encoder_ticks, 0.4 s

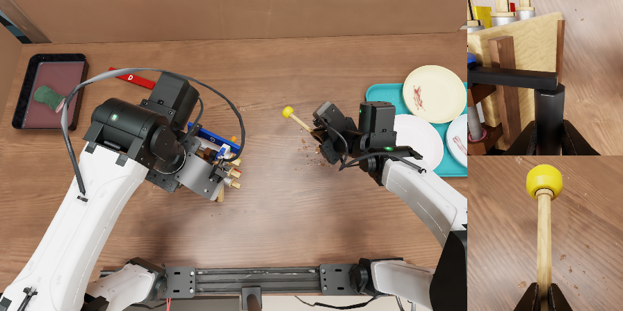R joints 3 86 42 -9 -25 -35, 354 -165 106, 53 44 -72, 69 -72 7, 9. L joints -23 82 86 -88 1 95, 227 149 245, 9 -6 -99, -87 48 -11, 17. Camera 63 38 795, 33 2 -95, -2 -100 -3
2076,3022,2524,1949,1760,1654,9,1783,2980,3031,1043,2057,3132,17

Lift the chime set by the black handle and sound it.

2097,3119,2616,1963,1592,1435,0,1783,2980,3031,1043,2057,3132,0
